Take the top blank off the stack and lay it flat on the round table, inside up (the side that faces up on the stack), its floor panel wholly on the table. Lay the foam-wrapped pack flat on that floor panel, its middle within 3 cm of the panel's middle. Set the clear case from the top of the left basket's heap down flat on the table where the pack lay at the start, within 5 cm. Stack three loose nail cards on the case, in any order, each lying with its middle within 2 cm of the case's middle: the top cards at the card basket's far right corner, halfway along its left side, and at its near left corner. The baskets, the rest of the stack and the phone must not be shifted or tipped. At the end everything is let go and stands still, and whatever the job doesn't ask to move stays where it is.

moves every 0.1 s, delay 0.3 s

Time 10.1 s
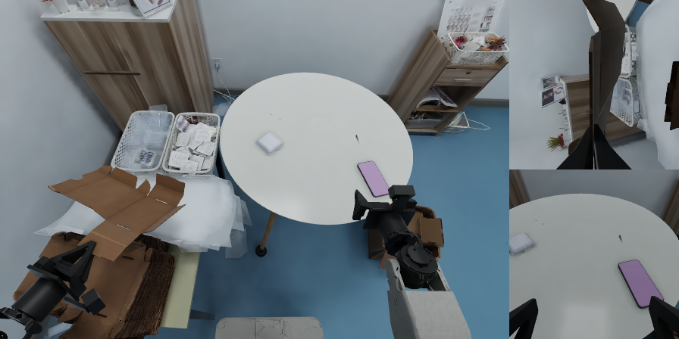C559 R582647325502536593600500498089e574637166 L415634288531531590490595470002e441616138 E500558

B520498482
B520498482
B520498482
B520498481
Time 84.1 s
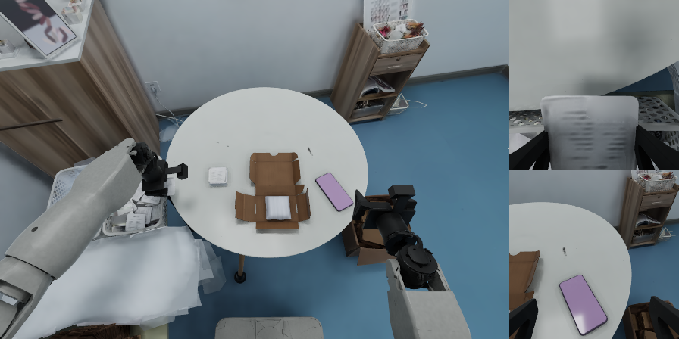C559 R581650328502536593600500498089e573640169 L428691352506600505512504401063e398617247 E500558

L535499515498502497490
L535500515498502497490e527509519
L535499516498501496490e528508519
L538500515498501495490
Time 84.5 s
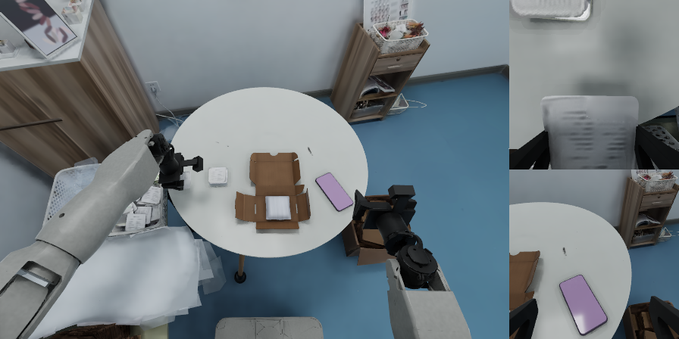C559 R581650328502536593600500498089e573640169 L441691358510599502510501400063e406620254 E500558

L536499516498502496490
L535499516498502496490
L534499515499502496490
L522499509
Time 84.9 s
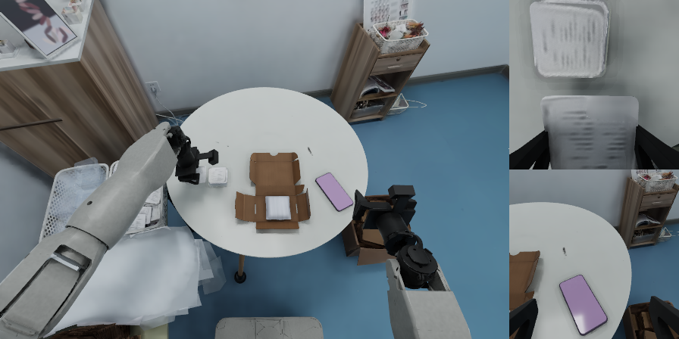C559 R581650328502536593600500498089e573640169 L454692365515599500508499400063e416623261 E500558

L517505506499501498490
L515509505
L511510504
L509508503
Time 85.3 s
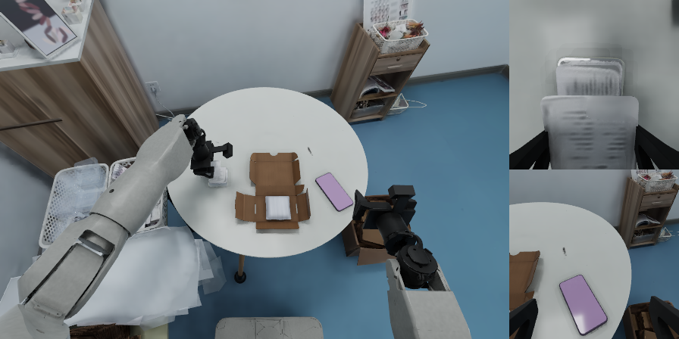C559 R581650328502536593600500498089e573640169 L464692369519598499505498400063e423623267 E500558

L506509502499501499490
L502509501
L501509500
L502508500
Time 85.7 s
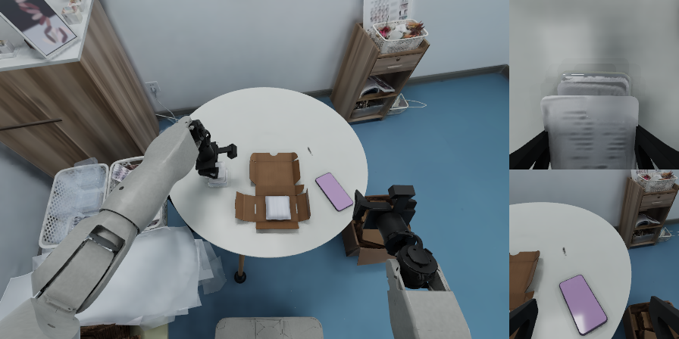C559 R581650328502536593600500498089e573640169 L467696370519598497505496400063e427624269 E500558

L503508500
L503508500
L502506500
L502503500
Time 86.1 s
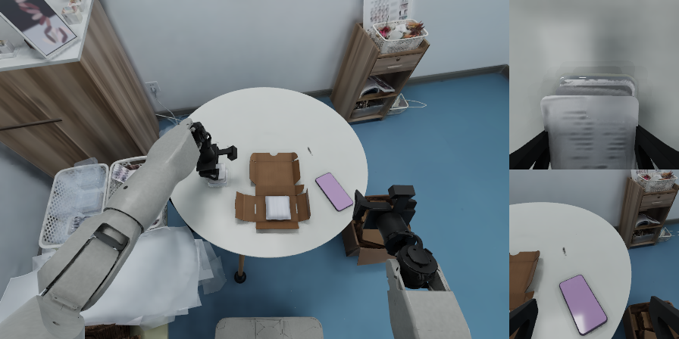C559 R581650328502536593600500498089e573640169 L466699371519598497505496400063e428624270 E500558

hold
hold
hold
hold
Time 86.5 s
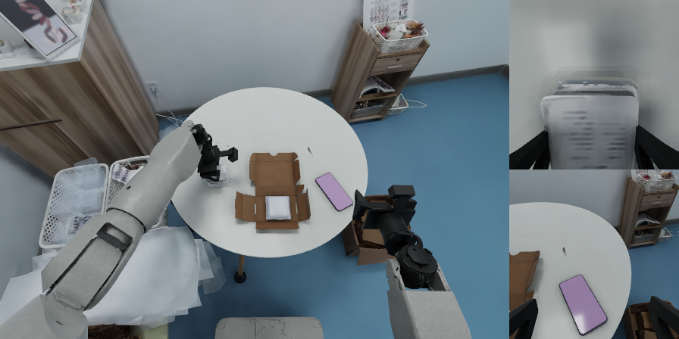C559 R581650328502536593600500498089e573640169 L467700371519598497505496400063e429624270 E500558

hold
hold
L500500500500500499516
L500500500500500499516
L499500500500500500514
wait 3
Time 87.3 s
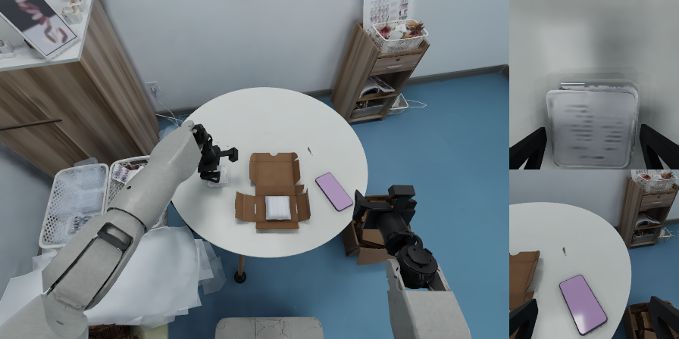C559 R581650328502536593600500498089e573640169 L467700371520598497505496400077e429624270 E500558

hold
L500494499
L500487499
L501473499
L498463500
L496457502
L496456503
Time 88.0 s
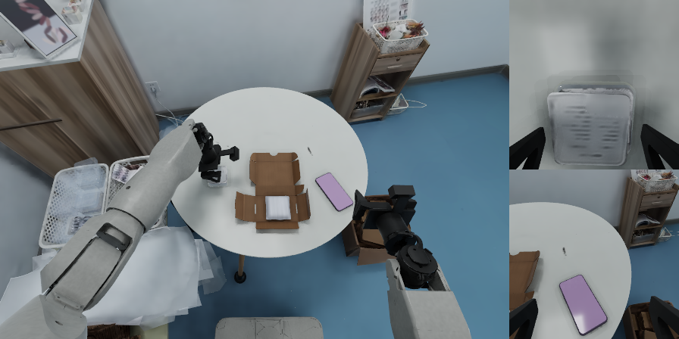C559 R581650328502536593600500498089e573640169 L468696370520598496504495400077e427623270 E500558

L498472503
L498489502
hold
L500503497
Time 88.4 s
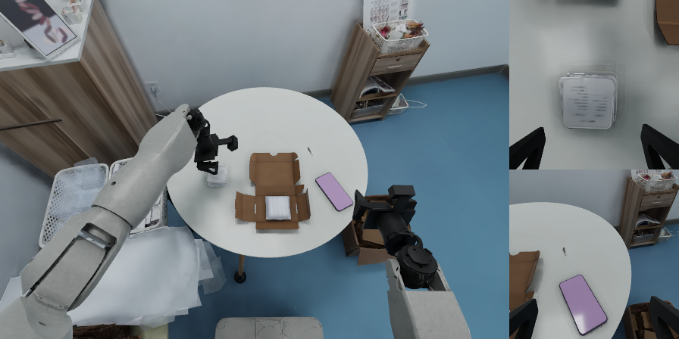C559 R581650328502536593600500498089e573640169 L468680371520598497504496400077e423621270 E500558

L501503497
L501502498
hold
hold
